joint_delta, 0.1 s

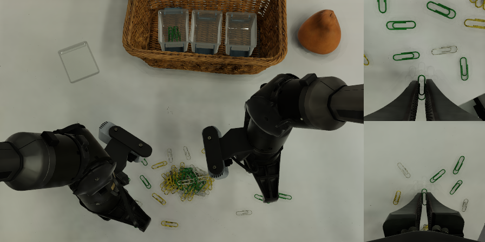R joints 39 110 -51 -2 36 -56, 231 -120 29, -1 -2 -100, -100 -9 2, 6. L joints -48 102 -38 3 31 -17, 166 121 33, 0 1 -100, -58 -82 -1, 6. Camera -8 -1 724, 43 0 -91, -2 -100 -1

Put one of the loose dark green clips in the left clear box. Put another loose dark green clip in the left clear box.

R498481481504529490494 L509479481493536513494
